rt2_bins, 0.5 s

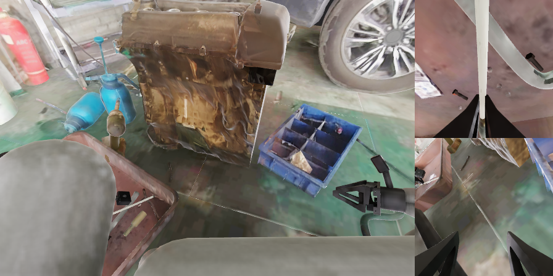R 363 -311 218, 45 77 -45, 54 -64 -55, 49. L 360 442 67, -4 27 -96, -91 -41 -7, 6. Base. Camera 62 57 745, 71 1 -71, 0 -100 -2

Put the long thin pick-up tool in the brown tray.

0 128 128 128 128 128 128 113 129 128 114 128 127 128 255 128 128 128
